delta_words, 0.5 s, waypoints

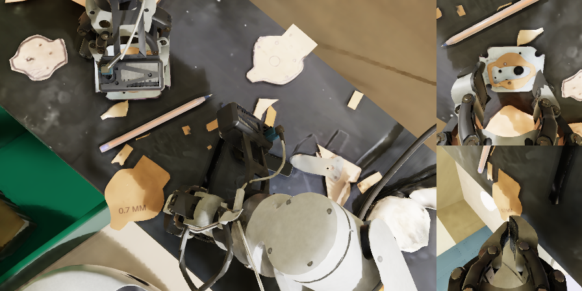R -57 731 79, -65 72 25, 67 70 -27, 0. L -111 739 261, 1 93 -38, -100 -1 -6, 60. Camera 774, 0 98 20, 100 0 0

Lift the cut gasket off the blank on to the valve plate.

R right 0 L left 2 down 16 near 5 tipaway 0 close 1
